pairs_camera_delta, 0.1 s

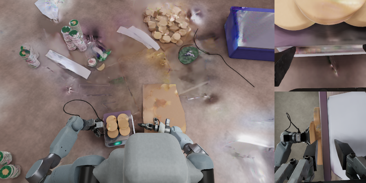R 14 264 1386, -98 -18 7, -1 40 92, 30. L -261 291 1375, 48 28 83, 16 91 -39, 101. Camera 1485, 1 -40 -92

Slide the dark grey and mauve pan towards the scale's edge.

R: position x=-6 y=-1 z=-1 rotation rx=+0.0 ry=-0.2 rz=+0.1 grip=-1 | L: position x=+26 y=-4 z=+0 rotation rx=+0.3 ry=+0.9 rz=+0.0
